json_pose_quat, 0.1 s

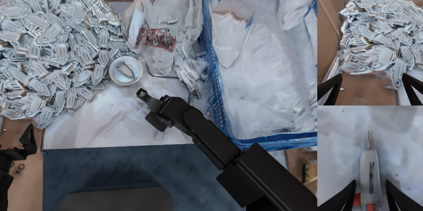R 480 -222 15, 19 23 -95, 76 -65 0, 49. L 451 220 71, 94 -2 -35, -2 -100 -1, 99. Camera 326 -181 685, 27 -7 -96, -8 -100 5
{"right": {"position": [0.480, -0.222, 0.015], "rotation": [0.064, -0.898, -0.413, -0.136], "gripper": 0.049}, "left": {"position": [0.451, 0.220, 0.071], "rotation": [0.002, 0.821, -0.011, 0.571], "gripper": 0.099}}

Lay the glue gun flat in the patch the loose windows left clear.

{"right": {"position": [0.479, -0.218, 0.034], "rotation": [0.065, -0.897, -0.416, -0.137], "gripper": 0.050}, "left": {"gripper": 0.100}}
